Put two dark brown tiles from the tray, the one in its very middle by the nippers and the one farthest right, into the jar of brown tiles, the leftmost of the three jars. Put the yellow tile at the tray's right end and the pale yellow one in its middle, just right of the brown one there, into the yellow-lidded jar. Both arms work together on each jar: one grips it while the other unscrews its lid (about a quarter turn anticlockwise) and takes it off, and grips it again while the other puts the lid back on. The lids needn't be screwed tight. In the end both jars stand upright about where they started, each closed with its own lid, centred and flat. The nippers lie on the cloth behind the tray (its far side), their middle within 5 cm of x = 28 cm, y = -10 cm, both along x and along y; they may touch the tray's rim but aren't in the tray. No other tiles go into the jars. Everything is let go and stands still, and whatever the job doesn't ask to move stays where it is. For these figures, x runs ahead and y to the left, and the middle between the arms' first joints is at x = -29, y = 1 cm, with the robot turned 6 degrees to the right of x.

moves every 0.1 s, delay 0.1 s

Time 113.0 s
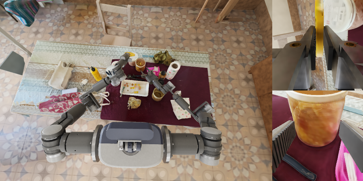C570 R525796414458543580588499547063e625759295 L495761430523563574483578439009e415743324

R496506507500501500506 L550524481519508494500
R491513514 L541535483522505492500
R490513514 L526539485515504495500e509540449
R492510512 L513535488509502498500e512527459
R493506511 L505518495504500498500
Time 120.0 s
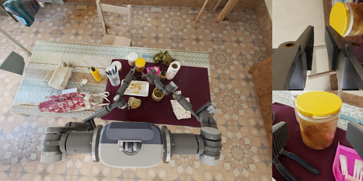C570 R527783408458543580588499547072e629757294 L507762400538529588489596474015e413772284

hold
hold
hold
hold
hold
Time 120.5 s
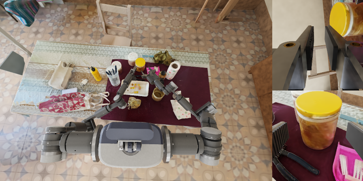C570 R527783408458543580588499547072e629757294 L507762400538529588489596474015e413772284

done
